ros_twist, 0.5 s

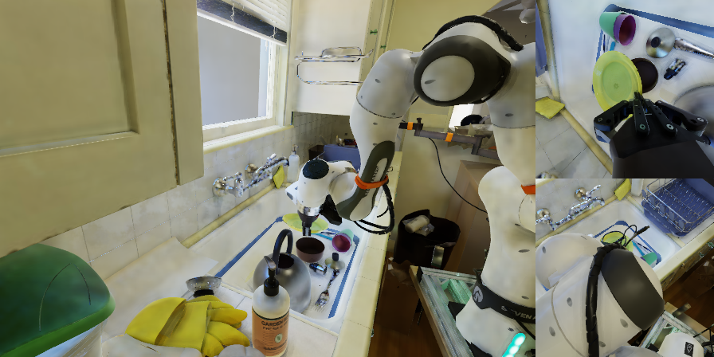R 467 -299 142, 7 -52 -85, -12 84 -52, 5. Camera 416 559 636, 21 -92 -33, -97 -24 3

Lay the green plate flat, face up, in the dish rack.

twist: {linear: {x: -0.001, y: 0.001, z: 0.000}, angular: {x: 0.00, y: 0.00, z: 0.00}}
gripper: {position: 0.000}
